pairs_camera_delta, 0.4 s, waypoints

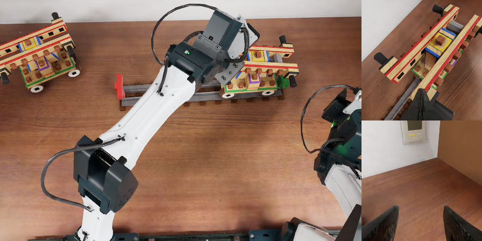R 450 -61 778, 49 -69 53, 86 48 -18, 53. L 120 -156 747, 42 -23 88, 68 72 -13, 0. Camera 898, -1 -35 -94

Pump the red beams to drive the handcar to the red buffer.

R: position x=+0 y=+0 z=+0 grip=-1 | L: position x=-2 y=+12 z=+24 rotation rx=-1.2 ry=-0.3 rz=-0.1
